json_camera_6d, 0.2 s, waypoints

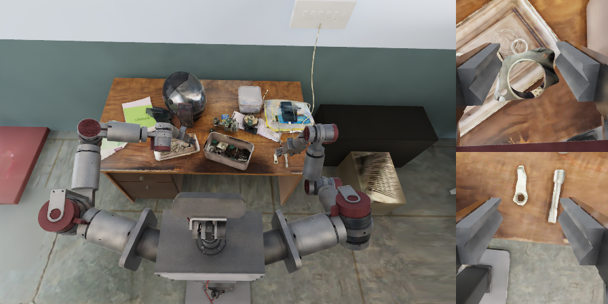R 287 12 1277, -4 23 97, 100 -7 6, 49. L -214 -57 1323, 11 12 99, 95 29 -14, 47. Camera 1234, 2 -50 -87
{"right": {"position": [0.287, 0.012, 1.277], "rotation": [-0.078, -0.971, 0.224, 0.996, -0.066, 0.059], "gripper": 0.049}, "left": {"position": [-0.214, -0.057, 1.323], "rotation": [0.303, -0.949, 0.083, 0.947, 0.290, -0.138], "gripper": 0.047}}

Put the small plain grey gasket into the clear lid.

{"right": {"position": [0.287, 0.013, 1.277], "rotation": [-0.077, -0.971, 0.224, 0.996, -0.066, 0.058], "gripper": 0.050}, "left": {"position": [-0.282, -0.054, 1.337], "rotation": [0.289, -0.954, 0.083, 0.951, 0.276, -0.137], "gripper": 0.034}}
